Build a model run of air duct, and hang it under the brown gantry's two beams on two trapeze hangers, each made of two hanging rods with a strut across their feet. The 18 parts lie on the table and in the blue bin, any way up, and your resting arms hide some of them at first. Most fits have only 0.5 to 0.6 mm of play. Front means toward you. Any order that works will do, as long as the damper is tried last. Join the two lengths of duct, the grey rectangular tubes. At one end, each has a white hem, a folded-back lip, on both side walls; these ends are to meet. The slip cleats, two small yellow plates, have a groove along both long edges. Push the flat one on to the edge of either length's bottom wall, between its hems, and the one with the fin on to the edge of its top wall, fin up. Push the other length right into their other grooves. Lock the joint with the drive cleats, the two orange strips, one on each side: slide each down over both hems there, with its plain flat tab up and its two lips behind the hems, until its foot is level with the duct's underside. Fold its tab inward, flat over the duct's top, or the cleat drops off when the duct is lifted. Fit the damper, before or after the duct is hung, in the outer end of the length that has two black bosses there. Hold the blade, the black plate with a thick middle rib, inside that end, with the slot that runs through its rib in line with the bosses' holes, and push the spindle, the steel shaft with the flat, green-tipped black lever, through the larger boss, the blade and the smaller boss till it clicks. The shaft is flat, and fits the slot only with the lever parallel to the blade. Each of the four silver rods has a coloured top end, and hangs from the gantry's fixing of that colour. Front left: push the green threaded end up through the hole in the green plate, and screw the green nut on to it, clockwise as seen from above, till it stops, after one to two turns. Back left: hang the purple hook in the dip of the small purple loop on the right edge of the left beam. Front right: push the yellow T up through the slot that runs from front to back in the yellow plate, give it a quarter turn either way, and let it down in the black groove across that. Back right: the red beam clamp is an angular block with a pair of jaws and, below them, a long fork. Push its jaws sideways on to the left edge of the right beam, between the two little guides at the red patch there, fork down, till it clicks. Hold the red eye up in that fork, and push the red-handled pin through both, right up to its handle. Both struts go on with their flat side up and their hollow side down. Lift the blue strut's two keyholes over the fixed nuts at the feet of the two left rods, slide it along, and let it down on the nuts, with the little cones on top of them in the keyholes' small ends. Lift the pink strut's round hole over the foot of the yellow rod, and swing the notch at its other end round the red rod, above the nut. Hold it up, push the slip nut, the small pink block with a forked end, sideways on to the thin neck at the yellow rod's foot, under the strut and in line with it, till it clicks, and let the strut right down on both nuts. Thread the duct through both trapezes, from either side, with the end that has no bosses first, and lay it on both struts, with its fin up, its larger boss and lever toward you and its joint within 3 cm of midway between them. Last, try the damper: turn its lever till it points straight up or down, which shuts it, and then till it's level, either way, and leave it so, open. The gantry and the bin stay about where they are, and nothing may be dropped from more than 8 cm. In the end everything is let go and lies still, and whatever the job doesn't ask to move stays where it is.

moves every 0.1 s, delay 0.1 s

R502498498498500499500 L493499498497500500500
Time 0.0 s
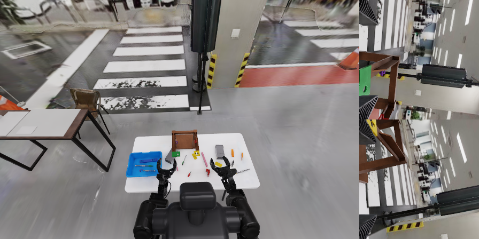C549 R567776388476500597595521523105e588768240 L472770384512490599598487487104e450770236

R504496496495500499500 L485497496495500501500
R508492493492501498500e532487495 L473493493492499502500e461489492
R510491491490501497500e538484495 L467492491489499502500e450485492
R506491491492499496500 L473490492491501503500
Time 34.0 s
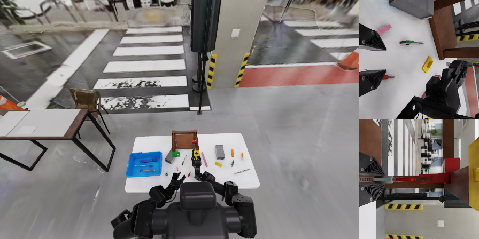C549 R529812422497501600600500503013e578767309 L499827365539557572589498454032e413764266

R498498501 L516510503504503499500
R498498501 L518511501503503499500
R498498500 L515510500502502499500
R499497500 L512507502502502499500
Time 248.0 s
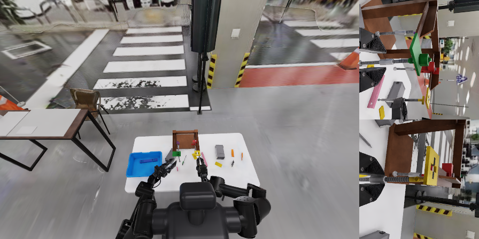C549 R535804393493531595600495509013e614756300 L484795386569513572572500431024e423769257

R494497502503504503490
R495497502502502502490
R496498502502502502490
R496497502502503502490
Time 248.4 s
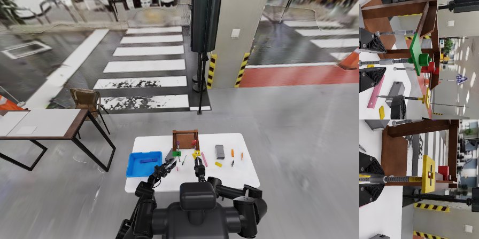C549 R532803393496528596600498504013e609760299 L484795386569513572572500431024e423769257

R493497501502503502490
R496497502502502502490
R499498502
R501499501
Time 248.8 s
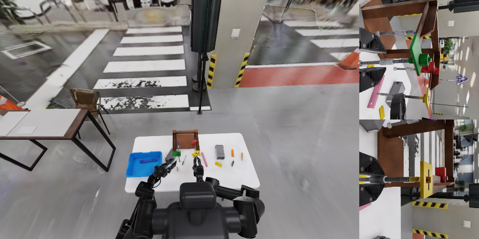C549 R530803393498526596600501502013e607761300 L484795386569513572572500431024e423769257

R500498501
R501498501
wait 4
R499498500
R499497500499500499490
R500495500
R500492501
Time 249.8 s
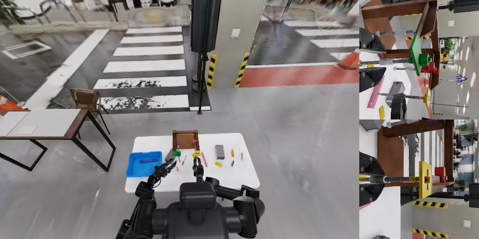C549 R530802393498527596600500502013e607761300 L484795386569513572572500431024e423769257

R500492501
R500492501
R500492501
R500493500
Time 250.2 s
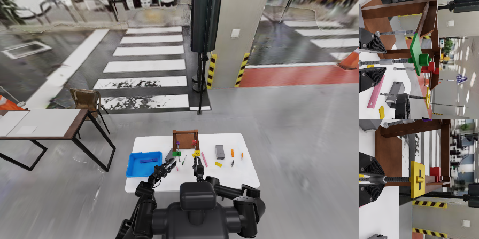C549 R530799394499527596600500502013e608760300 L484795386569513572572500431024e423769257

R500496500
hold
hold
hold
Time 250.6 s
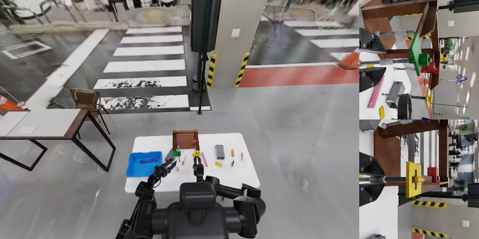C549 R530798393499527596600500502013e609759300 L484795386569513572572500431024e423769257

R500500501500496500490
R500500500500493500490
R500500500500488500490
R499501499500484500490
R500500499500482500490
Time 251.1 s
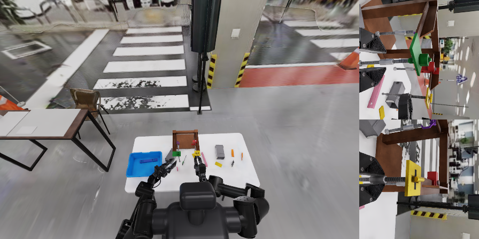C549 R530798394486527595599500515013e614756300 L484795386569513572572500431024e423769257

R500500499500482500490
R500500499500482500490
R500500499500482500490
R500500500500482500490
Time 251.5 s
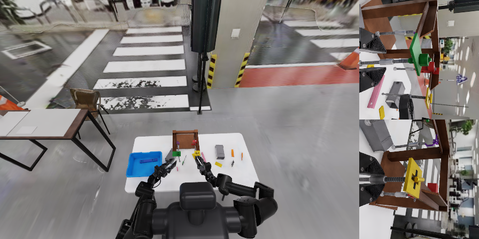C549 R530798394461527588592500540013e623748299 L484795386569513572572500431024e423769257

R500501500500482500490
R500501500500482500490
R500501500500482500490
R500501500500482499490
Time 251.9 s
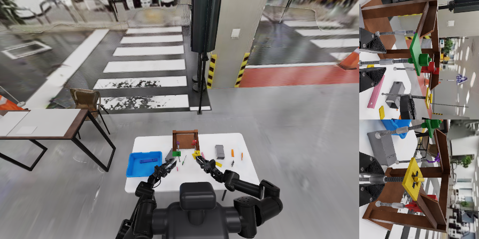C549 R530798394439527575578500563013e628742299 L484795386569513572572500431024e423769257

R500501500500482499490e501498502
R500501500500482500490e498501503
R500501501500483501490
R500501502501483500490
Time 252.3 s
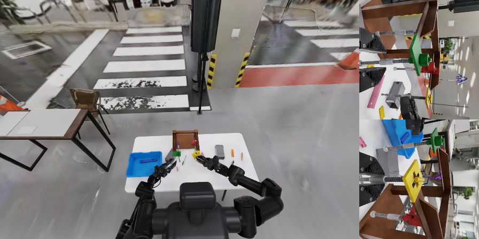C549 R530798393420527553555501583013e628740301 L484795386569513572572500431024e423769257

R501500503501483500490
R501499502501483500490
R500499503500483500490
R500499504500483500490
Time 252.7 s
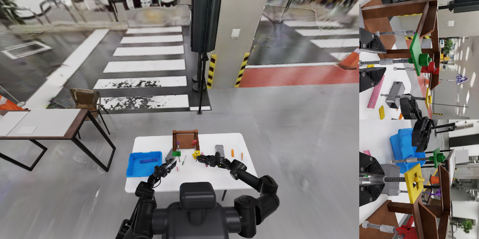C549 R530798392410527534535500594013e624741306 L484795386569513572572500431024e423769257

R501499505501483500490
R501499504501483500490
R501500505501483500490
R501500505501487500490
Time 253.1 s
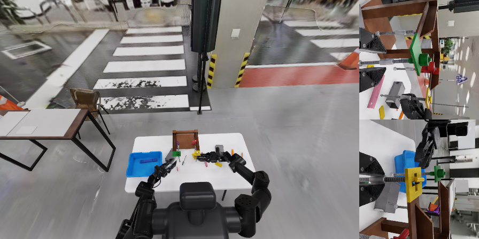C549 R530798392404527508509500600013e615743315 L484795386569513572572500431024e423769257

R501500506501492500490
R501500504500496500490
R501500503
hold
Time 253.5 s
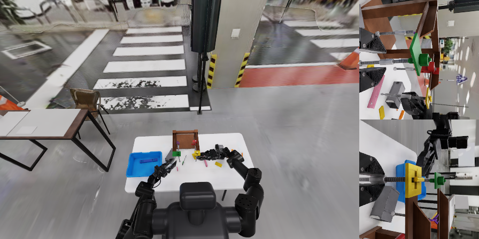C549 R530798393404527498497500600013e607745321 L484795386569513572572500431024e423769257

hold
hold
R501501501
R501502501
R501503501
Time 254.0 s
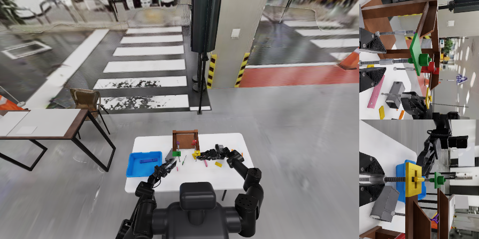C549 R530798393404527498497500600013e607745321 L484795386569513572572500431024e423769257

R501503500
R501503500
R501502500
hold
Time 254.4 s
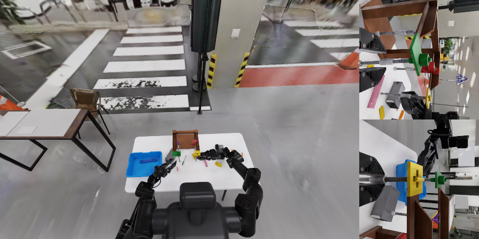C549 R530799393404527498498500600013e606745321 L484795386569513572572500431024e423769257

hold
hold
R500501500500501499514 L497498501499500503516
R500501500500501499512 L493496503498501505516
R505499499500500500510 L485491506497502510512
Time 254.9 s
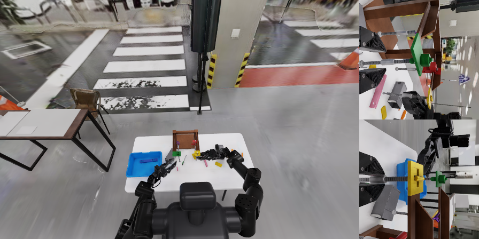C549 R530799394404527499499500600021e607745321 L483796386568517571572501430035e420767258

R508498498 L480489507496503513505
R516496501 L476486509497504515500
R522494501 L475490509496504516500
R520495502 L474493510495504517500
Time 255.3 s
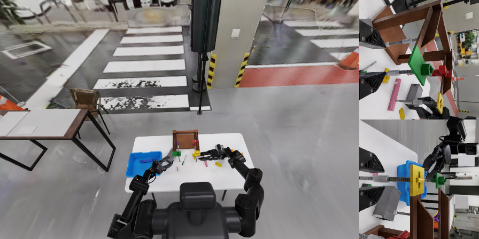C549 R534798393404527498498500600024e608745321 L475794388567534566568509427039e411762263

R515495502 L475494510495504517500
R507497501 L474496511495504517500
R503498502 L475499510495505517500
L475502510495505517500
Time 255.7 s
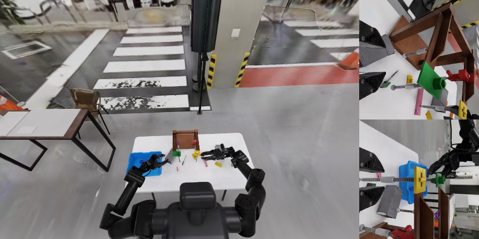C549 R540797393404527498498500600024e610744320 L462793391558558557558519421039e401752273

R499499501 L474506510495504517500
R499498501 L473509510495503517500
R499498501 L474511510495504517500
L474513509494504517500
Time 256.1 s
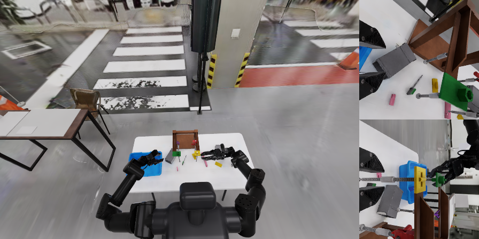C549 R539797393404527498498500600024e610744320 L452797395545575549548526416039e397745284

L473515509494504517500
L473518510494504517500
L473520509494503517500
L474523509494503517500
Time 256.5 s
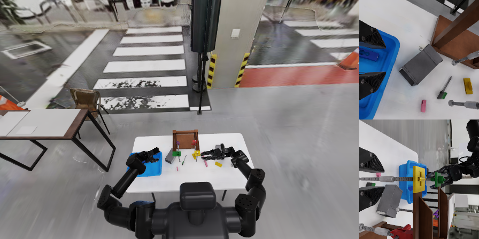C549 R539796394404527499498500600024e610744320 L440804398527588539537528411039e397741294

L476525509494504517500
L476526508494504516500
L476527508494504515500
L484518506496503510500
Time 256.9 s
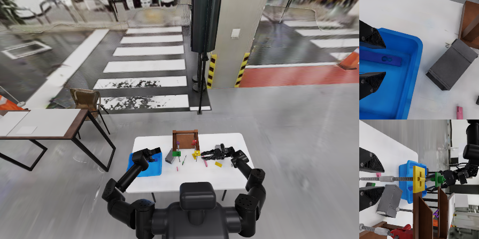C549 R539796394404527499498500600024e610744320 L431813400510594531526528408039e400740301

L485519505497502510500
L482522507496503512500
L486523504495503510500
L487518504497502508500
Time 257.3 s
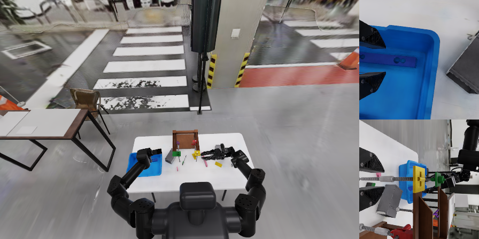C549 R539796394404527499498500600024e610744320 L424821402496597526518526405039e405741307

L488516504498501508500
L490515503498501507500
L493512502498501505500
L493510502498501504500
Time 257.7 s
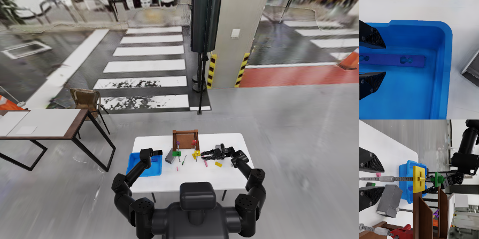C549 R539796394404527499498500600024e610744320 L419828404486596522514524404039e409742311

L497507502499501503500
L497505502
L497505502499501502500
L496506502499501503500
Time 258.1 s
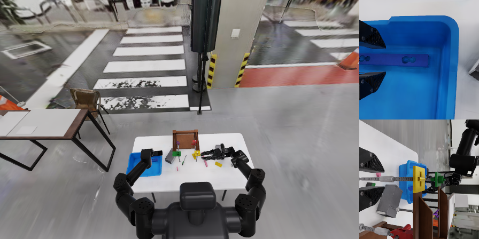C549 R539796394404527499498500600024e610744320 L417830404483596521512523404039e410743312

L498507502499501503500
L498506501
L499503501
hold
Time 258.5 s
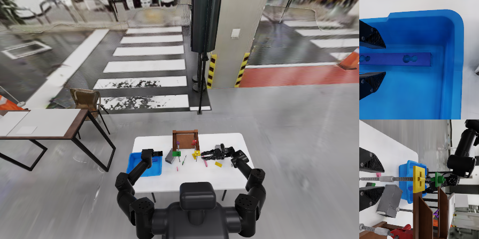C549 R539796394404527499498500600024e610744320 L416833404480596520511523403039e412743313

hold
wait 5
L500503501
L499506502500501498500
L498510502500501495500
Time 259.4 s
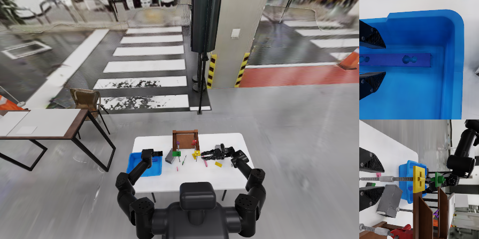C549 R539796394404527499498500600024e610744320 L416834405482596521509523403039e412744313

L496513502500501493500
L495515501500501494500
L495515501500500496500
L498515502
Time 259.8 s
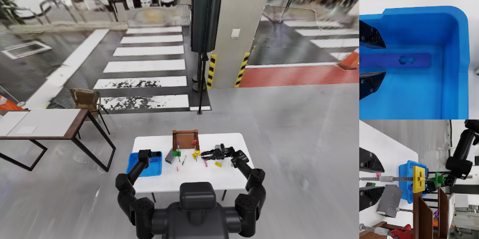C549 R539796394404527499498500600024e610744320 L415838406489597522509523403039e413744313

L499514502
L499510501500500499491
L499507501500500499491
L499504500499499500493
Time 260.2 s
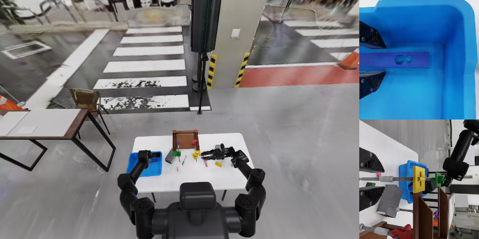C549 R539796394404527499498500600024e610744320 L414844407490597522509523403033e416745315

hold
L500500497498500499500
L499500493496500499500
L499500488494500499500
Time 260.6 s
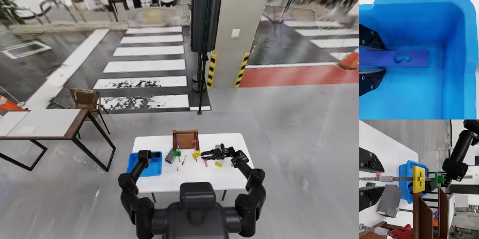C549 R539796394404527499498500600024e610744320 L415844406491598520510520403031e417745316

L499500485492499500500
L498500482492499500500
L499500484493500499500
L500500489495500499500
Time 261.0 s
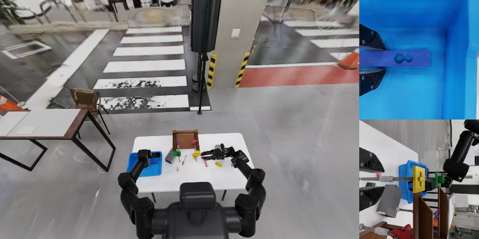C549 R539796394404527499498500600024e610744320 L415844400492599509510510401031e416745316

L499500490497500500500
L499500490497500500500
L500501489496500499500
L500500491497499499500
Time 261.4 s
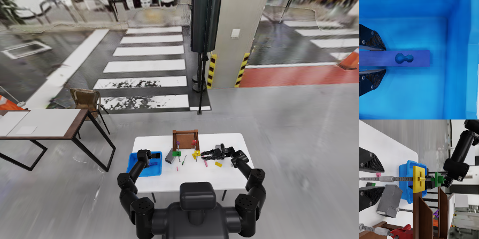C549 R539796394404527499498500600024e610744320 L415844396493600503510504401031e415744315

L499500493
L500500493498500500500
L501500492497500499500
L500500493497500499500
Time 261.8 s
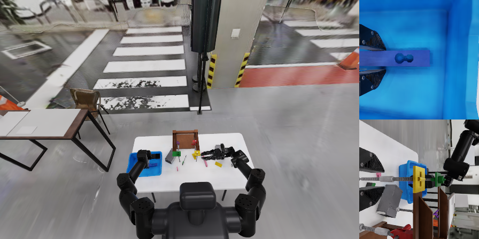C549 R539796394404527499498500600024e610744320 L415844394493600501510502401031e415744315

L499500496
L499500498
hold
hold
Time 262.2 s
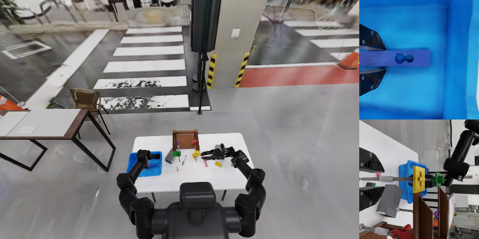C549 R539796394404527499498500600024e610744320 L415844392493600499510500401031e415744315

L502499499500500502511
L505498500500500503511
L512498501499500505508
L516497502499500507500
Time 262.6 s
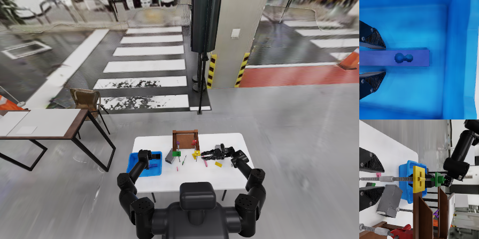C549 R539796394404527499498500600024e610744320 L416844392488599498511499401041e416745316

L521496503500501507500
L519496503500501507500
L518498503499501507500
L518498503499501507500
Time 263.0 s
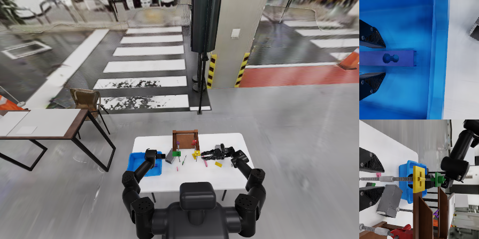C549 R539796394404527499498500600024e610744320 L422842393479598498510500401041e421746318

L516500502500500507500
L514502502500500507500
L509502501499500504500
L506501501499500503500
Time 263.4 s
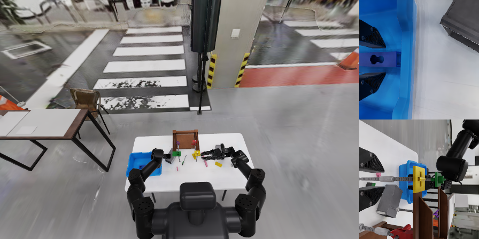C549 R539796394404527499498500600024e610744320 L429843394470595497510500400041e428747322

L504501501500499504500
L509502501500500504500
L508502501500500504500
L503501501
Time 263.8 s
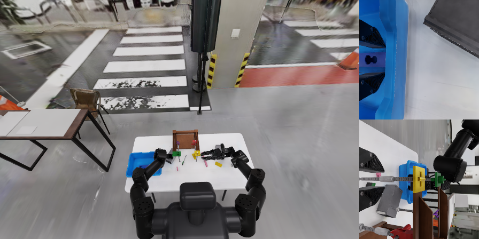C549 R539796394404527499498500600024e610744320 L431843395465594497510500401041e434748324

L504501500500500502500
L504501501499500503500
L505501501
L501500501500500501460
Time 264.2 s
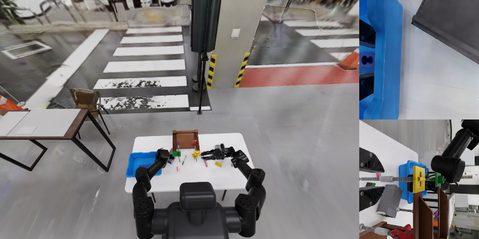C549 R539796394404527499498500600024e610744320 L434844395462592496510500400041e437749325

L498499500500499501460
L499499499500500500468
L500500500500500500475
L500500500500500500475
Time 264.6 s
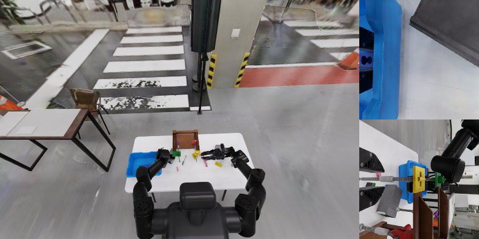C549 R539796394404527499498500600024e610744320 L433844395462592496510500400026e438749325

L500500500500500500475
hold
hold
hold
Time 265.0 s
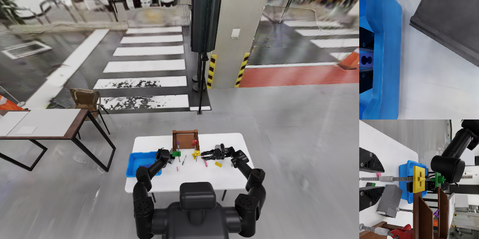C549 R539796394404527499498500600024e610744320 L433844395462592496510500400026e438748325

hold
L500496500
L500492500
L499482500
L498475500
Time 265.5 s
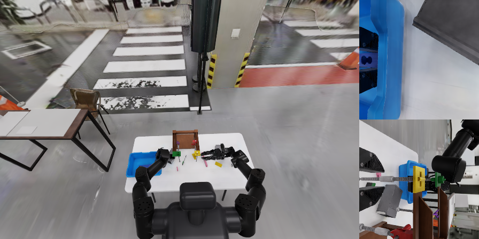C549 R539796394404527499498500600024e610744320 L433841395462592495510499401026e435748325

L493468496499504502490
L488465490498507503490
L484466485497510504490
L484467482497513505490
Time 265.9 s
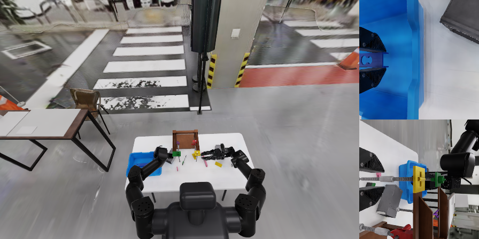C549 R539796394404527499498500600024e610744320 L427827390458590495503496400026e423742322

L495474484497517505490
L505480486497518503490e476480494
L516488489498519501490e483482498
L519491493499520501490
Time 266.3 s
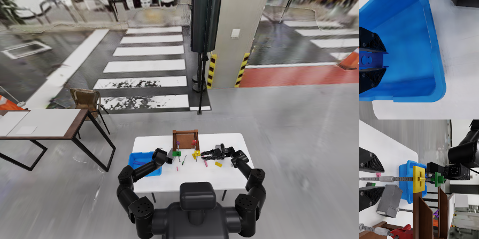C549 R539796394404527499498500600024e610744320 L428818385453588503479492403026e412736319

L526497494499520501490
L528500495500520500490
L531503496500520499490
L531503496500519499490
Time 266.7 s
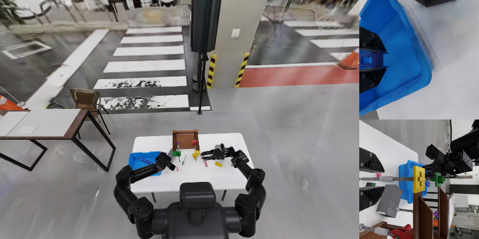C549 R539796394404527499498500600024e610744320 L439818383456588516452492413026e410734318

L534504498500519499490
L536506499500520499490e505496507
L538507499501520499490e506497508
L537507499501519499490
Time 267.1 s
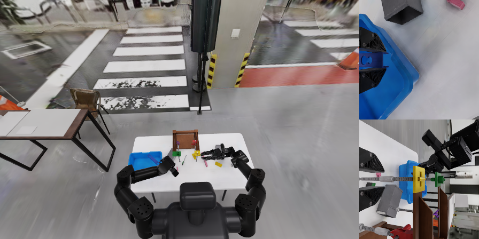C549 R539796394404527499498500600024e610744320 L453820383463588528430493429026e411733320

L523505499500512499490
L523505500501511499490
L531506501502515499490
L525506498500512499490
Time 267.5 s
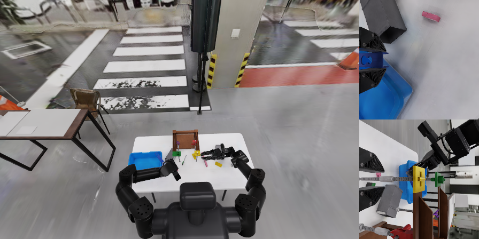C549 R539796394404527499498500600024e610744320 L464823383471588537417496445026e413733321

L523505499501512500490
L530507501502515499490
L525507500501511499490
L523507501501511500490
